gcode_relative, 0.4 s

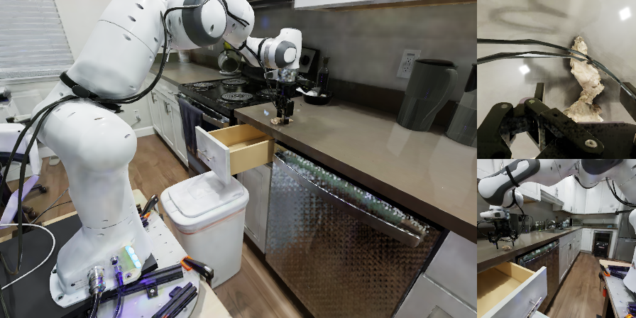R 729 134 12, 0 0 -100, -46 -89 0, 78. Camera -21 -498 360, 54 68 -49, 78 -63 0

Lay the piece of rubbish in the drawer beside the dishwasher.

G91 G1 X0.3 Y0.2 Z-0.5 A0.0 B0.0 C0.0 S74.3
